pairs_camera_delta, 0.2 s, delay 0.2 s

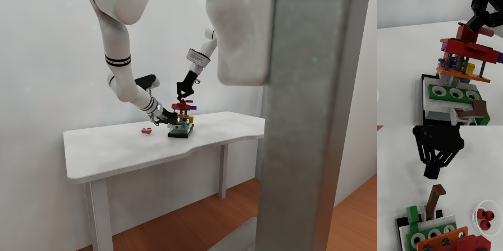R -44 -126 916, -51 84 19, -82 -54 19, 0. L -64 -13 816, 37 30 88, 93 -20 -32, 0. Camera 273, 0 -97 -24

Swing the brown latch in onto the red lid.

R: position x=-1 y=+12 z=-1 rotation rx=+0.0 ry=-0.1 rz=-0.1 | L: position x=+0 y=+0 z=+0 rotation rx=+0.0 ry=+0.0 rz=+0.1
